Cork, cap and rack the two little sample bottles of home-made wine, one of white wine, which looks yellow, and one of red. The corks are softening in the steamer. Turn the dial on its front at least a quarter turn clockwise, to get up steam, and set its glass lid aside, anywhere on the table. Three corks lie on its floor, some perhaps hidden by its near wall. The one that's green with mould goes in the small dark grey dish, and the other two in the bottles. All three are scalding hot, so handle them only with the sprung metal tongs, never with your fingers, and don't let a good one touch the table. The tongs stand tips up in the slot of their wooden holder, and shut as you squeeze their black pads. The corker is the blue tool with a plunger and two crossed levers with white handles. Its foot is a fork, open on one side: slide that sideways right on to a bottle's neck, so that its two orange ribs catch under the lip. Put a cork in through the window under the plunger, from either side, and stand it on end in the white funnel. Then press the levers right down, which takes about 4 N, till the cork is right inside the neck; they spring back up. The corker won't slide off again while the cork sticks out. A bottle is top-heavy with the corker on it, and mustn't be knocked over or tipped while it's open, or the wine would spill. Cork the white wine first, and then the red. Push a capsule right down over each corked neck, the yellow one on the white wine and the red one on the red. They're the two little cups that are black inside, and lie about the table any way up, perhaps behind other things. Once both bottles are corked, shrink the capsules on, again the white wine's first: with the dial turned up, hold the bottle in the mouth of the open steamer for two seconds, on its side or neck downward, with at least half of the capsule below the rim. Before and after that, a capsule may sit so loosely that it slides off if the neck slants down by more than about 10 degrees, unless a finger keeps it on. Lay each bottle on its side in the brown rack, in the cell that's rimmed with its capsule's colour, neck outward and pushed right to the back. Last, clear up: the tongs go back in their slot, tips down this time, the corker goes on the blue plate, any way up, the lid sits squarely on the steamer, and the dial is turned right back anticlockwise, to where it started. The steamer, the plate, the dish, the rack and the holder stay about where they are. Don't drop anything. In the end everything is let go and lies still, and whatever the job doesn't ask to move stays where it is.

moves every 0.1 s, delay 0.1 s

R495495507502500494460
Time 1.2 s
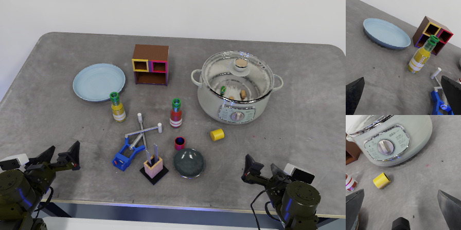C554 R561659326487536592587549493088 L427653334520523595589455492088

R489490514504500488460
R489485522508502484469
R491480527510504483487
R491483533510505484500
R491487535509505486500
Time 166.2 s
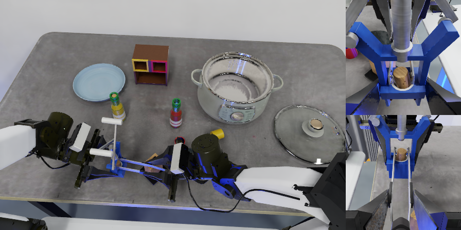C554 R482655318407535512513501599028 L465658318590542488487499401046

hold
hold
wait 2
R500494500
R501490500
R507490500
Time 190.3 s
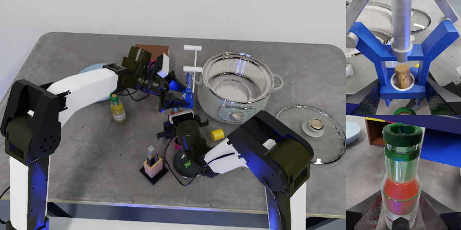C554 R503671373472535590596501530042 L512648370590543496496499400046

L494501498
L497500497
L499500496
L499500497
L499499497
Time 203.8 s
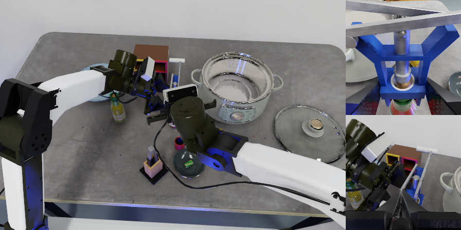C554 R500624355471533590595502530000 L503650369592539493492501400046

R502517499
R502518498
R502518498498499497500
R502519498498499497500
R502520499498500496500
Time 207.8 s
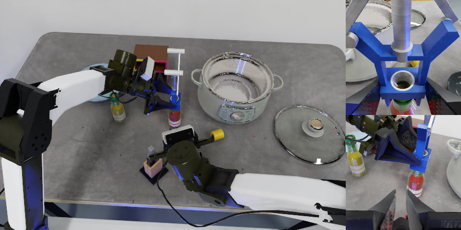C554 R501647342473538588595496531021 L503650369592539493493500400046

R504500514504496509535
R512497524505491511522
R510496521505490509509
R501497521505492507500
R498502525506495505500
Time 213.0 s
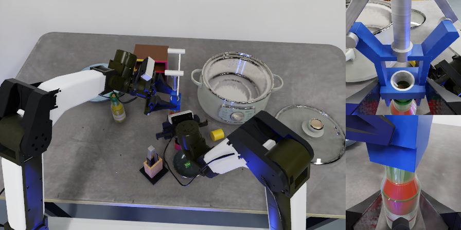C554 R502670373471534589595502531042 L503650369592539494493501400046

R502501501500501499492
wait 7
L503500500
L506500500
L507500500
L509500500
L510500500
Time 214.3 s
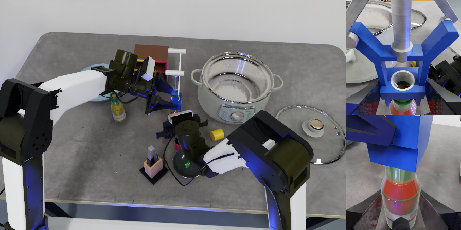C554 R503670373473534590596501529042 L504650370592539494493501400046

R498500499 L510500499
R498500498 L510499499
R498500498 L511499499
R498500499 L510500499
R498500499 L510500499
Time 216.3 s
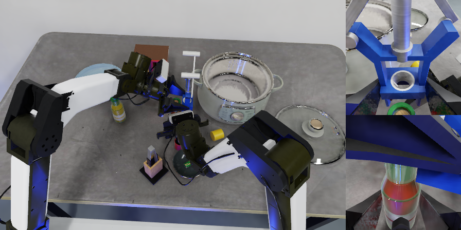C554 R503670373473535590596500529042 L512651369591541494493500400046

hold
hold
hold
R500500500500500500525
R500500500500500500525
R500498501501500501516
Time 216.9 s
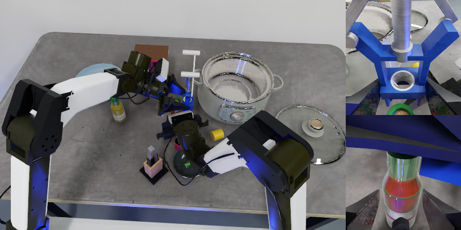C554 R503671373473536589596500529057 L513650369591540494493501400046

R500496502
R501497502
R501498501
hold
hold
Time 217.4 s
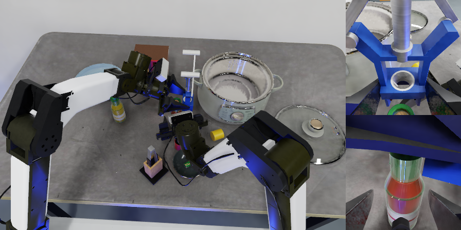C554 R502671373472535589595501530065 L513650369591540494493501400046

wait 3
R505495487 L499486501
R509490474 L498472502500498500490
R509480475501499501500 L484477507500495501490
R507474480502497502500 L470490512500493502490
R507475484501496502500 L465501515499491504490
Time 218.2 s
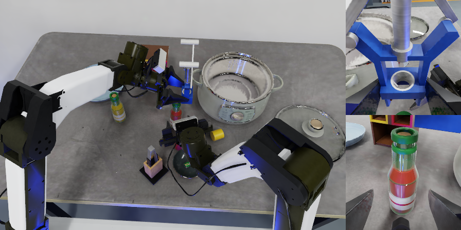C554 R506666365471534590595501531065 L510642371592539497496502400046

R501477490500494502505 L465506514498492504490
R497477496500493501505 L467507515499493503490
R496478499500493500500 L467508514499493502490
R493478501500493500500 L466509516498493502490
R490478502500492500500 L467508516498495501490
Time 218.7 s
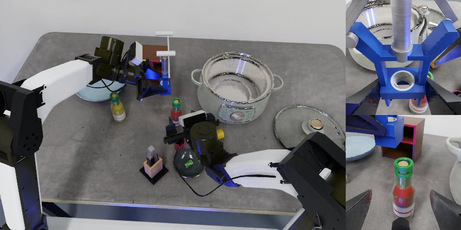C554 R506654362463531587593504538069 L494643379590543508509500400046

R490479502500492499500 L469508516497496501490
R487481503500491499500 L470510517497496500490
R483482505499490498500 L470512517497496500490
R483484505499490498500 L471512516497496499490
R481488505499490497500 L471513516497496499490
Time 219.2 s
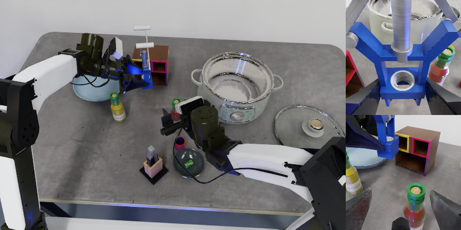C554 R500645365452532582587504549069 L479646389589543514518496402046

R479491505499490497500 L471514516497497499490
R478494505498491497500 L472514516498497499490
R478496506498491497500 L471515515498497499490
R477497506498491497500 L471516516499498499490
R477498505499490497500 L472516515499498499490
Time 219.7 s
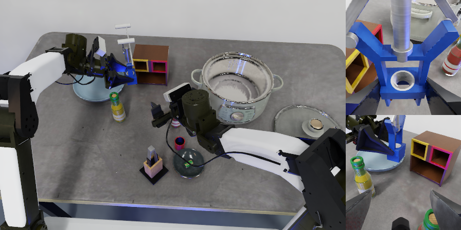C554 R491642368443536573580503560069 L465651398588542519524493403046

R476500505499490497500 L471517513499497499490
R475503505498491497500 L471517513500497499490
R475504504498491497500 L472516513
R476507503499491497500 L471518513501498500490
R477509503499491498500 L471519511501497500490
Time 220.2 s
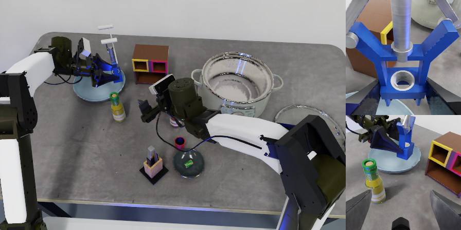C554 R480644372435541564571502570070 L451658407588542524530493405046

R478509502500492498500 L471518511501497500490
R478511502500492499500 L471518512502497501490
R477513501500492499500 L471520511502497501490
R480512501500493500500 L475519508502498502490
R481516499502493501500 L485523504
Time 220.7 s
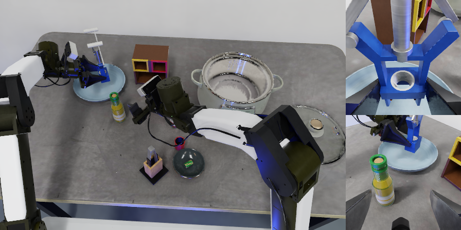C554 R471652374430545556563503578070 L436666414585542531536497407046

R481522498503493502500 L493526501
R484525496503494503500 L498524500
R489521494503495504500 L500517499
R492516495504496504500 L501512499
R494507497503498502500 L501509498
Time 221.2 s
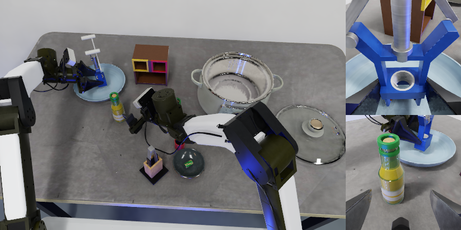C554 R465663373425541551557502582070 L433673415585542532536499407046

R496506496502498502500 L501510497
R498507496502498502500 L501509497
R498510496 L501510497
R498508496502499502500 L502510497
R498506497502499502500 L502509497
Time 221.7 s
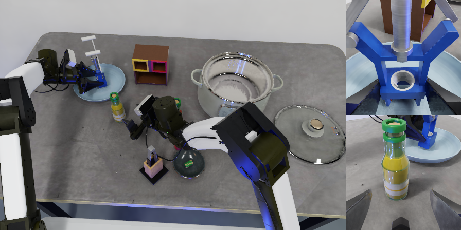C554 R465668372423538551556502583070 L433675415585542533536500407046

R498506497 L501509497
R498506497501499501500 L501509497
R497507496501498502500 L501509497
R498505497 L501508497
R498501497 L501507497
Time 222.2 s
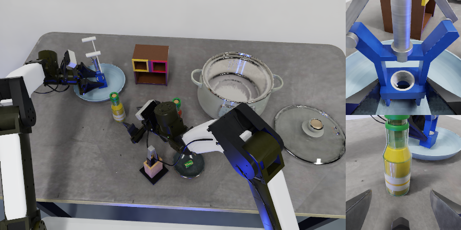C554 R465671371422535551555501583070 L433676415585542533536500407046

R498499499 L501507497
R498499499 L501507497
R498499499 L501505498
R498499499 L501505498
L500505499
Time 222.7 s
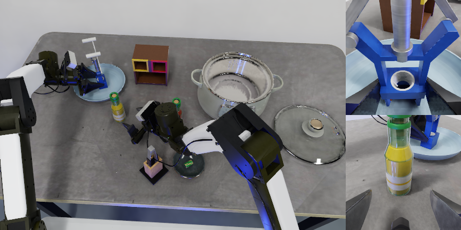C554 R464671371421535551555501584070 L433676415585542532536499407046

L500504499
L499504499
L499504499
L499504500
L499503500
L499503500
L499503500
L500502499
L500502499
L500502500
L500502500
L500502499
L500502499
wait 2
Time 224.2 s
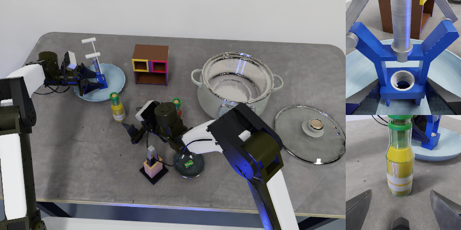C554 R464671371421535550554501584070 L433676415585541532535500406046

hold
L500502500499499500519
L499502500499499500519
L500500500500500500515
L501491502504501498500
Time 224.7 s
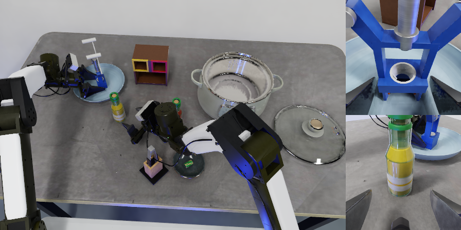C554 R464671371421535550554501584070 L433679414584545531537496407062

L500491503504501498500
L500491503503501498500
L500491502503501498500
L501494501
L501497501
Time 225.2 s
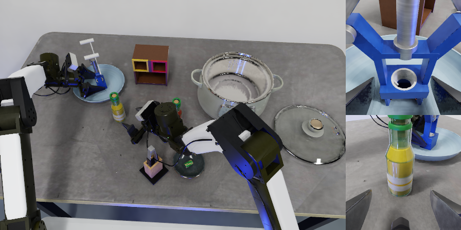C554 R464671371421535550554501584070 L433678414584543532536497407063

L501498500
hold
hold
R492504504
R483507509501500499500
R488506506
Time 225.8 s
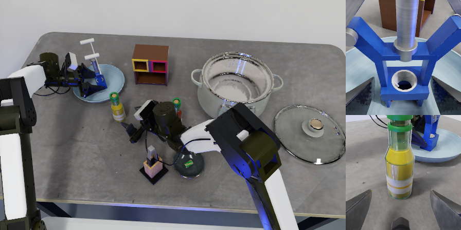C554 R461672373421534550554501584070 L433678414585542532536498407063

R490506506
R489505509
R489506508
R491506506
R493505505
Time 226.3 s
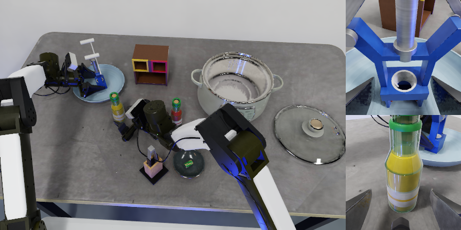C554 R456674375420535550553501585070 L433677414585542532536498407063

R495504505
R497503504
R497503504
R495503504
R494504505
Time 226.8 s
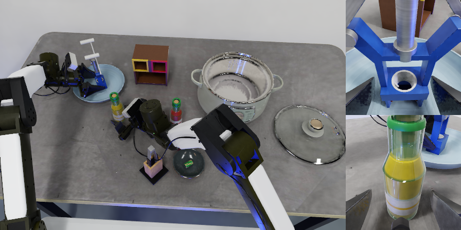C554 R453675377420535550553501585070 L433677414585542532536498407063

R497503503
R500502502
hold
R501501502500501499460
R501501501500501499460
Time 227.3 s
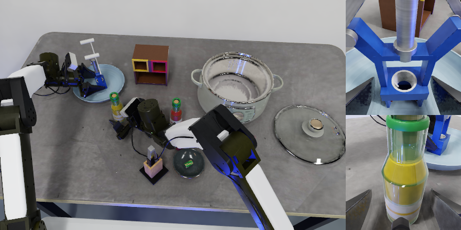C554 R451676378421535549553501585056 L433677414585542532536498407063

R501501501500501500460
R500501501500501500460
R500501500500501500460
R500500500500500500460
hold
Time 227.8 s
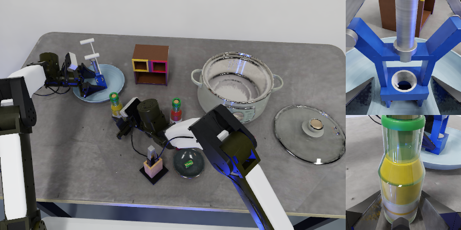C554 R452676378421535550554500584042 L433677414585542532536498407063

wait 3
R500486500 L488488495
R500472500 L476476490
R502461500501500500490 L476473479500499500492
R503451500504500501490 L485478470501498500492
R502460501505500501490 L495489477500499500495
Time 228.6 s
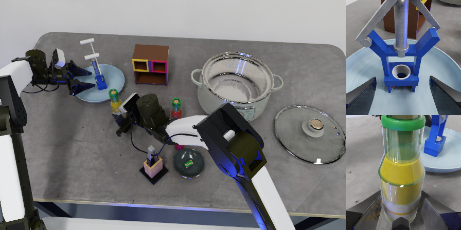C554 R453670378423539550555501584042 L426670409584542533538498407058

R512470497507500498490 L508496480501500501500
R522475493509500495490 L517501474500499502500
R527470493511500494490 L521500472
R529466495513500494490 L522498475501499504500
R531470494513500493490 L522497476500499504500
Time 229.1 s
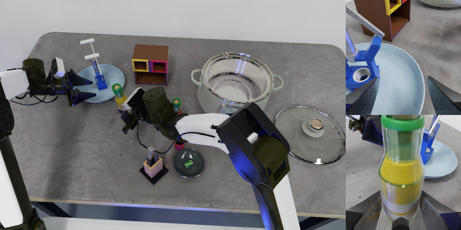C554 R463658374427541554554487583042 L433667393584543533537500407055

R532473493513499493490 L522496477500499505500
R532475493513499492490 L524494479499499505500
R533475493513500492490 L526493480499499505500
R533475492513500492490 L526493480499500505500
R533477493512500492490 L526493481499500505500
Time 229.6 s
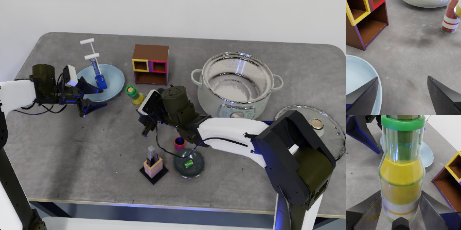C554 R477651369432544559550468580042 L444664382582548532536502407055

R534479494512500491490 L527492482498500505500
R534480493512500491490 L527491483498500505500
R535482493512500491490 L528491483499501505500
R535483493512501491490 L528492484499501505500
R535484494511501491490 L528492485499501505500
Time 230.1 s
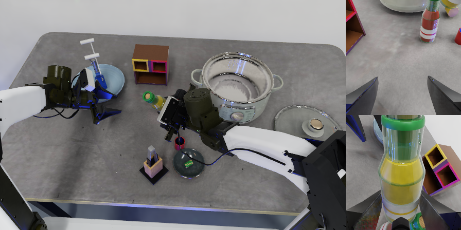C554 R494646364440546566543449574042 L458659371580553528531504405055

R535485494511501490490 L528492486498500506500
R536487494511501490490 L529492486498500506500
R536488493511501490490 L530492486498501505500
R536490494510501490490 L530493487498501505500
R536490494510501490490 L530493489499500505500
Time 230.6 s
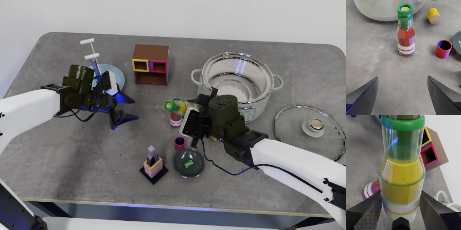C554 R513643359452548573531431565042 L475654362577560522525504403055

R536492494510501490490 L531491491500500505500
R536493494510501490490 L532491492499499505500
R536494495510501490490 L532492493499499505500
R536494495510502490490 L532494493499499505500
R535494494510501490490 L533498495499498506500
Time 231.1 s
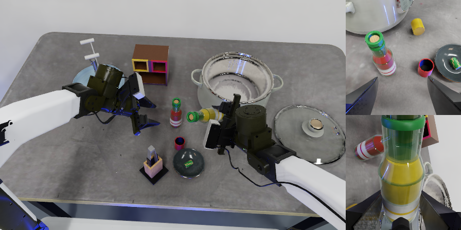C554 R529644355463548579520421558042 L490651356573565519521505402055

R535494494509501489490 L534499496498497506500
R534495494509501489490 L534500497498496505500
R533494493509501489490 L533504499498495505500
R533493493509500489490 L533508501498494505500
R532491493510500489490 L533509502498494506500
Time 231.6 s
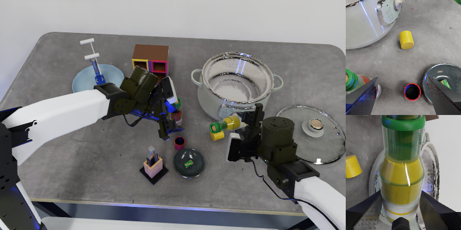C554 R547646351476547585505413549042 L508652351568571518521504402055

R530488492509500489490 L531513504497493506500
R528485492509499489490 L529518506497492506500
R525485492509499489490 L525520507497491505500
R515489494507498493490 L516513506498493504500
R504492498504498497490 L511511508499494503500
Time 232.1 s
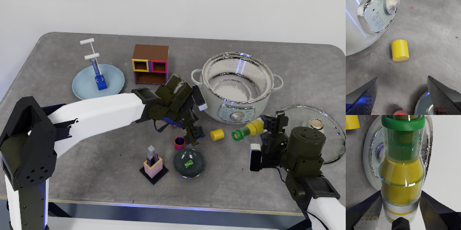C554 R562643347486542590490409541042 L522660350560578519528502404055

R498492500503498500490 L510511508499494503500
R497492500503498501490 L508513508499494503500
R497491500504498501490 L508511506499495502500
R498490501504499501490 L506508507500495502500
R498490501504499501490 L505506507500496502500
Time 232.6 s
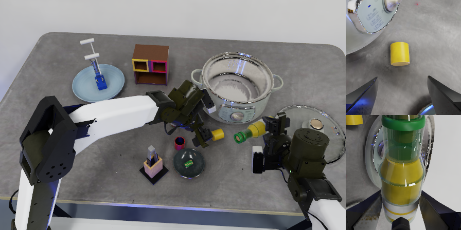C554 R563643346486542590488409540042 L526666352555581520534500406055

R499492501503499501490 L505505506500496501500
R499494501 L504506505500496501500
R500496501 L504506506500497502500
R500497500 L505505506501497501500
R500498500 L502503505501497501500
